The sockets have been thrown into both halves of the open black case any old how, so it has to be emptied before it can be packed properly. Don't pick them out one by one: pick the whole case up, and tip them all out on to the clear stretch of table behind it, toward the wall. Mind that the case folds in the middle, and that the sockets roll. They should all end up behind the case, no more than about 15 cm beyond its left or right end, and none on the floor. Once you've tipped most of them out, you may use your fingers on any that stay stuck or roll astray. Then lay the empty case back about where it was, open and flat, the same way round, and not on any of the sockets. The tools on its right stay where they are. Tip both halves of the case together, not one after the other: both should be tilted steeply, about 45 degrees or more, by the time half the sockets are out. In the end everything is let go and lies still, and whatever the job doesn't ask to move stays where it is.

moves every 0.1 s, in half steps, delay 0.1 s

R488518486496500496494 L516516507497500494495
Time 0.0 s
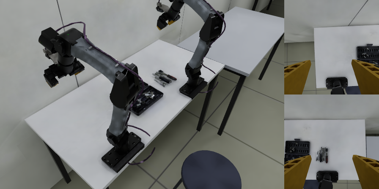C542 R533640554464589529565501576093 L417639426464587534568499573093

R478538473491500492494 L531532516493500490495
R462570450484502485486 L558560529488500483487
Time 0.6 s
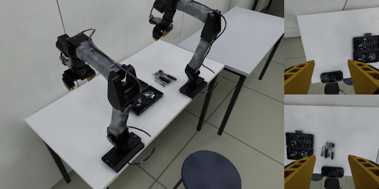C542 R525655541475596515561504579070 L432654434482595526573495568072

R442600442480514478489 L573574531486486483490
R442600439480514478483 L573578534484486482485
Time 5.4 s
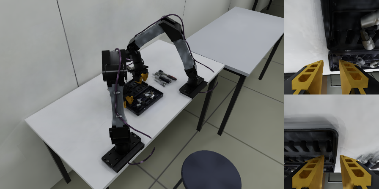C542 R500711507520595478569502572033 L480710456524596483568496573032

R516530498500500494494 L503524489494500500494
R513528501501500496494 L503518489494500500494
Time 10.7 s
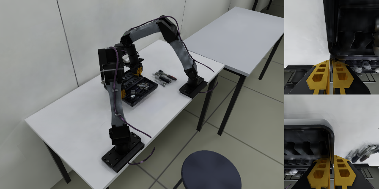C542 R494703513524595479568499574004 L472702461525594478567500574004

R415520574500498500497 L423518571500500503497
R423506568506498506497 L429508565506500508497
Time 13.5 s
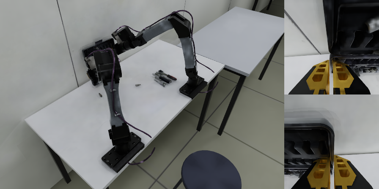C542 R454677551435550558568503573004 L420693508438552558569503572004

R505436486552496544497 L479448516553492551497
R512438481550496543497 L485448510552492550497
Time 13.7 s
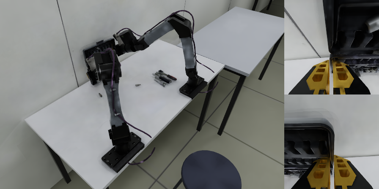C542 R455676550432540562568503573004 L419693509435543562570503572004

R517440477549496542497 L490448504553492549497
R518442473547496540497 L493448499552492547497
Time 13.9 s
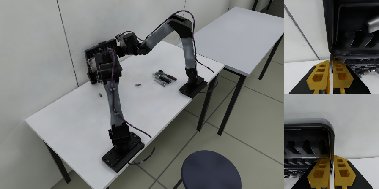C542 R456676549430530565569503573004 L420693509432535565570503571004

R519440469547496540497 L494442492552490547497
R519438466547494540497 L496436487552490547497
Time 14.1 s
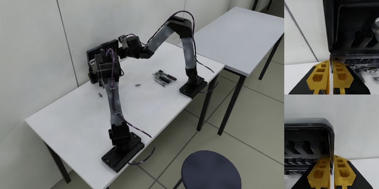C542 R459675548429522567569502572004 L421693510431526568571503571004

R515426462547494540497 L494424480549488547497
R516424457546492542497 L495416473547486546497
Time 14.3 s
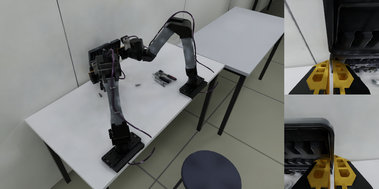C542 R461674547429515569570502572004 L421691511431518570571502570004

R515422456543492539497 L497414469545486543497
R518426456540492536497 L501416467542486540497
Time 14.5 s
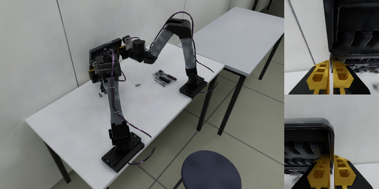C542 R462670546428503570570502572004 L421687511430505571571502570004

R512442462533492526497 L499436469534488531497
R508462466526492519497 L501460470526488522497
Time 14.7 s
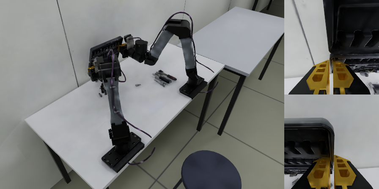C542 R463665545428494569569502572004 L421681511429495571571503571004

R504480470520492511497 L501480470520488517497
R501492473517494508497 L500490472516488512497
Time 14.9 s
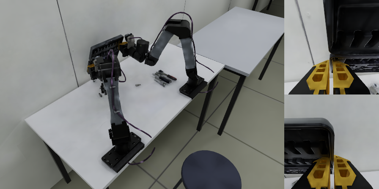C542 R464662544428490569569502572004 L421679510429491570570503571004

R500496475516494507497 L500496472514490511497
R500498475514494505497 L501500473513490510497
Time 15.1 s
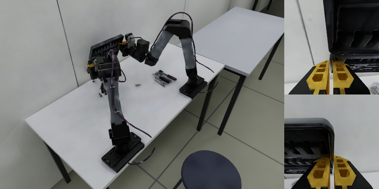C542 R464661544428488569569502572004 L421678510429489570570503571004

R500500475514494505497 L501502473513490510497
R501500476514494505497 L501502473513488510497
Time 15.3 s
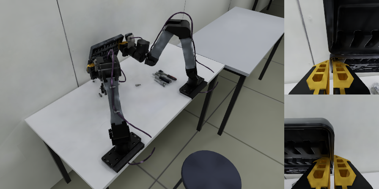C542 R464661544428488569569502572004 L421677510429489570570503571004

R501502476514494505497 L501502473511488508497
R501502476514494505497 L501502473511490508497
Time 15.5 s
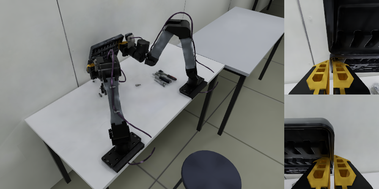C542 R464661544428488569569502572004 L421677510429489570570503571004

R501502476514494505497 L500504475511490508497
R501502476513494504497 L500504475511490508497
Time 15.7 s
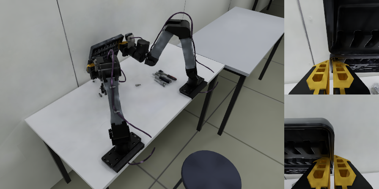C542 R464661544428488569569502572004 L421677510429489570570503571004

R501502476513494504497 L501504473513490507497
R501502476513494504497 L500504475511490508497
R501502476513494504497 L500504475511490508497
R501502476513494504497 L500504475511490508497
R501502476513494504497 L501504473511490508497
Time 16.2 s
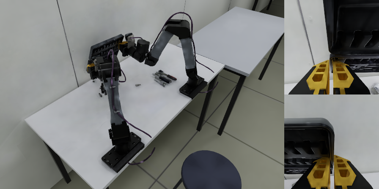C542 R464661544428488569569502572004 L421677510429489570570503572004

R500500477513494504497 L500504475511490508497
R500496480513494504497 L500498477513490507497
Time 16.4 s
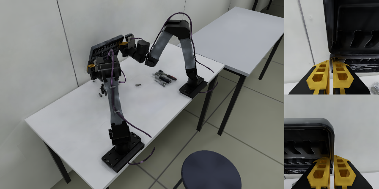C542 R464662543429487569569502572004 L421678510429489570570503572004

R497488483511494503497 L500490480513490507497
R497486483511494503497 L500488480513490507497
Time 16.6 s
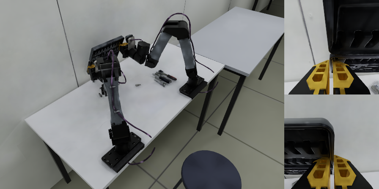C542 R464663543429486569569502572004 L421679509429489570570503572004

R497486483510494501497 L500490480511492508497
R496488485510494501497 L498490482511492508497
